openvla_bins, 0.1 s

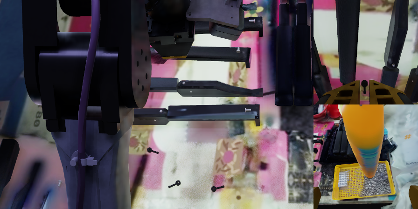R 322 -23 442, 20 -37 91, 98 1 -21, 93. L 30 -82 856, 16 55 82, -8 83 -55, 5. Camera 714, -18 -56 -81

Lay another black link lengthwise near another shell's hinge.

128 128 128 128 128 128 255 127 126 131 129 129 129 5
